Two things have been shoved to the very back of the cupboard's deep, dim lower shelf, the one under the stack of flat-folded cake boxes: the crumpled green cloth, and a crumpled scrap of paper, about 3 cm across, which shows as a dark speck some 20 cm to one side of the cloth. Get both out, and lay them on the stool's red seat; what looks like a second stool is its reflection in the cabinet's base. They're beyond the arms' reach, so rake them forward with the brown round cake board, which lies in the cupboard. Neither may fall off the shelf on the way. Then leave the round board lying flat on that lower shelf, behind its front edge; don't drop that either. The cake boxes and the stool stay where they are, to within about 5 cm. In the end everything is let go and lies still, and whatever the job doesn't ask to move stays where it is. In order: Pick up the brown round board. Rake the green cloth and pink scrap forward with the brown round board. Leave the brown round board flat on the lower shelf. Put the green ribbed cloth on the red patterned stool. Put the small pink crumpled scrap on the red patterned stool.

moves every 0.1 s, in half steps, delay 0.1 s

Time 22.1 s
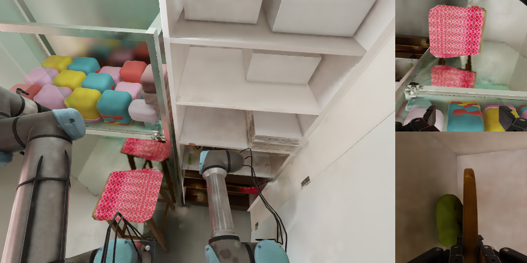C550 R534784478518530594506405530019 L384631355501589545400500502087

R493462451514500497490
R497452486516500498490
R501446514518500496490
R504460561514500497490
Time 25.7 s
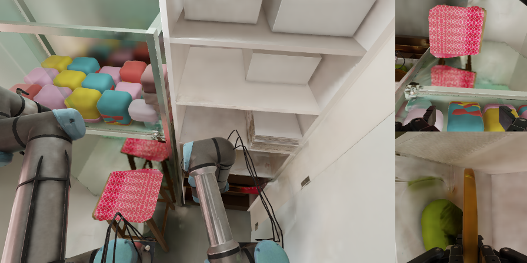C550 R514779419516555582510416554019 L384631355501589545400500502087

R498494500
R500494500
R500494500
hold
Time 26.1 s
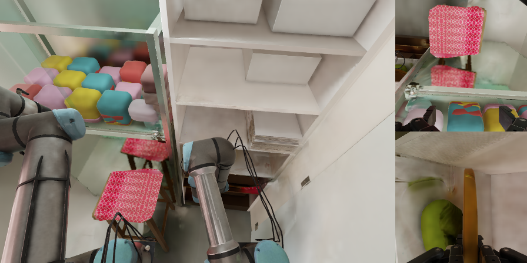C550 R514779419516554582510416553019 L384631355501589545400500502087

hold
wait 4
R499494506502500498490
R501484512506500499490
R506468525514500497490
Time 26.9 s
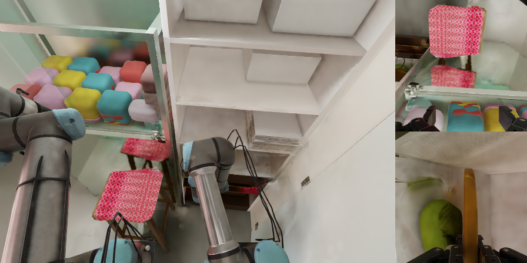C550 R514778419516554583510416553019 L384631355501589545400500502087

R509456535520498496490
R538460548523498494490
R565470556523500494490
R606492565520500496490
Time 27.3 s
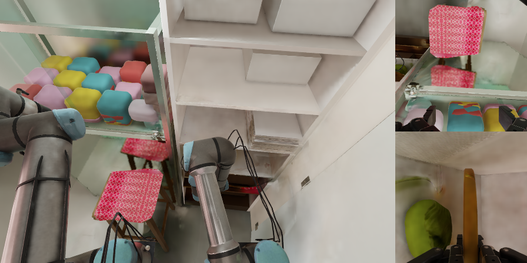C550 R517773424516546587509411546019 L384631355501589545400500502087

R638508572520500496490
R665522578518500496490
R681530582518500496490
R689534583517500496490
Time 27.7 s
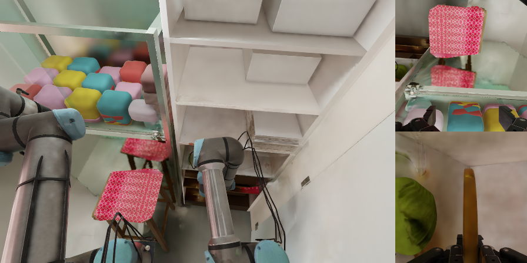C550 R533773433517539591507408538019 L384631355501589545400500502087

R693536583517500496490
R693536587517500496490
R690536593514500497490
R680534610512500497490
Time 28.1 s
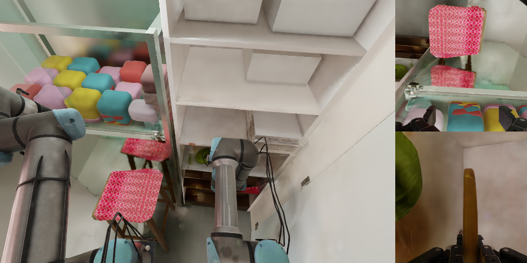C550 R556777444518532593506405531019 L384631355501589545400500502087

R671532623510500497490
R651528645506500499490
R633522662
R608518667
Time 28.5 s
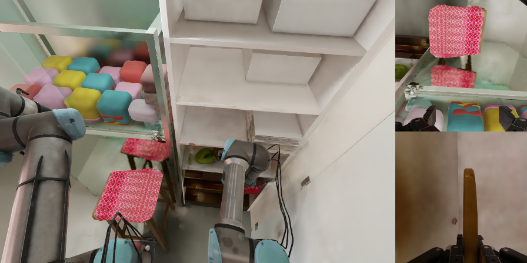C550 R576780460518528594505404527019 L384631355501589545400500502087

R592514668
R572512650
R558510630498500500490
R543508599
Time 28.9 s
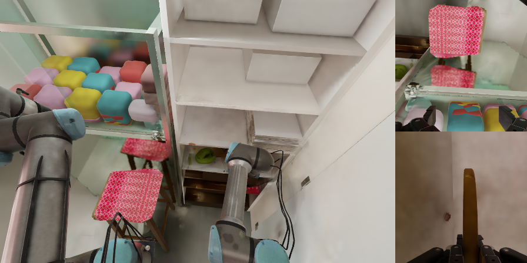C550 R587782479518527594505404527019 L384631355501589545400500502087

R531508573
R520506546
R511506527
R505506513
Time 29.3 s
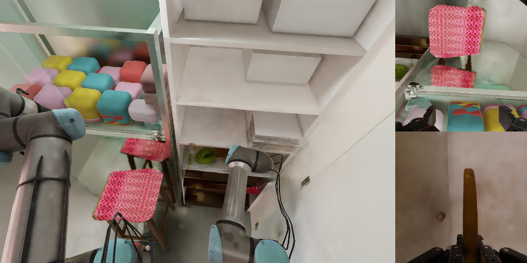C550 R590782488518528594505404527019 L384631355501589545400500502087

R502506504
R502508502
R500508500
R500506498
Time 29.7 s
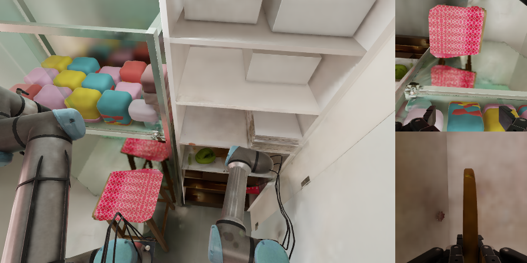C550 R591782489518528594505404527019 L384631355501589545400500502087

R500504498
hold
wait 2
R500508504492500501490
R501516508488500503490
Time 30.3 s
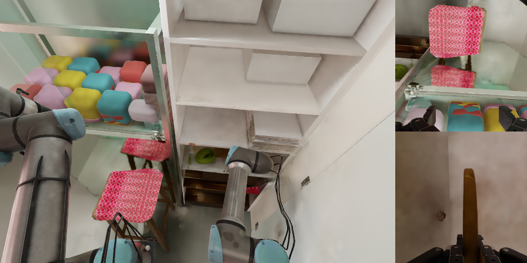C550 R591783489518528594505404528019 L384631355501589545400500502087

R502526516478500504490
R504530524471500505490
R501524512471500505490
R496518498475500506490
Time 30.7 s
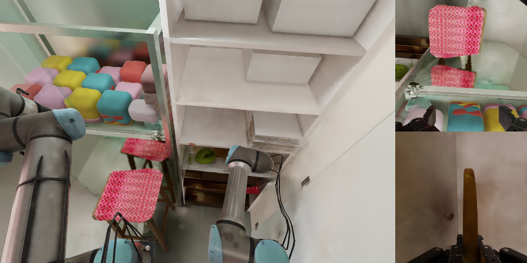C550 R591787490518538591507408537019 L384631355501589545400500502087

R486506462482500504490
R476496431488500503490
R467490404492500501490
R463488388494500501490
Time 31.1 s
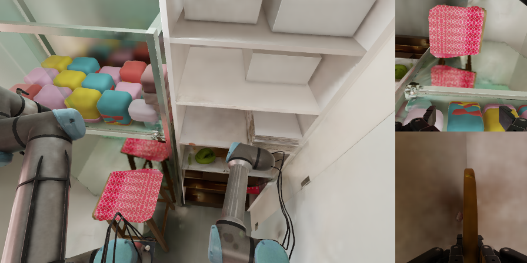C550 R589788485517545588509411544020 L384631355501589545400500502087

R458488377494500501490
R458486371494500501490
R456484369492500501490
R456484369492500501490
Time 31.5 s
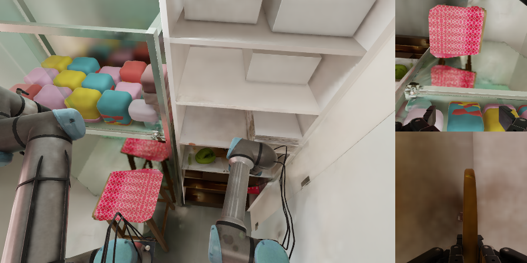C550 R585788470517547586509412547020 L384631355501589545400500502087

R457484367492500501490
R457484367492500501490
R457482367492500501490
R456482369492500501490
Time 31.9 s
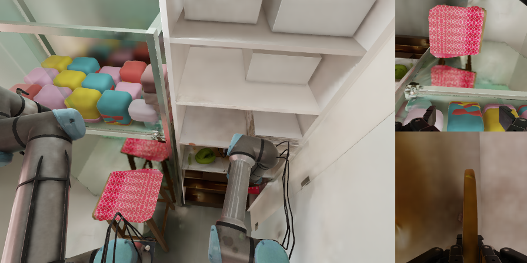C550 R579786454516551585510414550020 L384631355501589545400500502087

R456482369492500501490
R456484369492500501490
R456486369494500501490
R458488369
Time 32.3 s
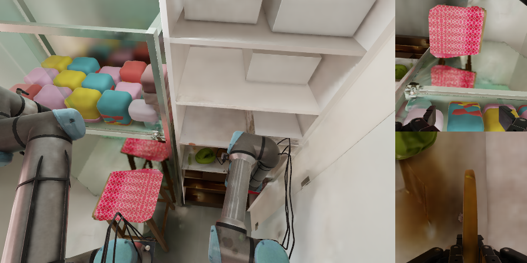C550 R574784438516554583510416553020 L384631355501589545400500502087

R459490367
R459492367
R459494367
R457498365
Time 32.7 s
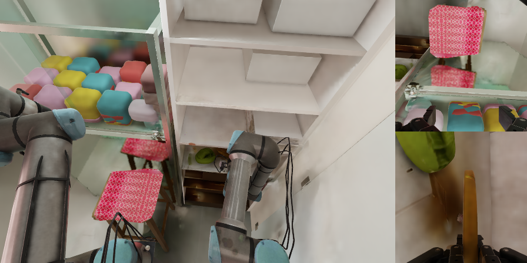C550 R569783422516554583510416553020 L384631355501589545400500502087

R457498367
R457498367
R460498372
R462500378
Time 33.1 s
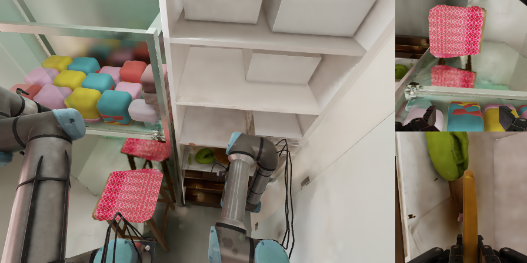C550 R564783406516554582510416553019 L384631355501589545400500502087

R469500401
R475500421
R483500448
R489500469
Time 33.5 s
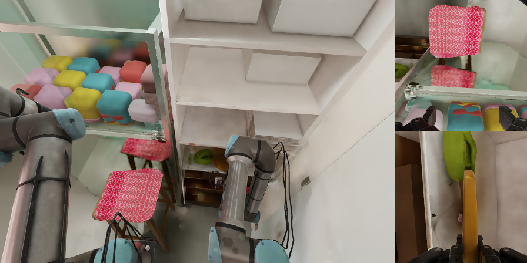C550 R561783394516554582510416553020 L384631355501589545400500502087

R494500483
R497500492
R498500496
hold
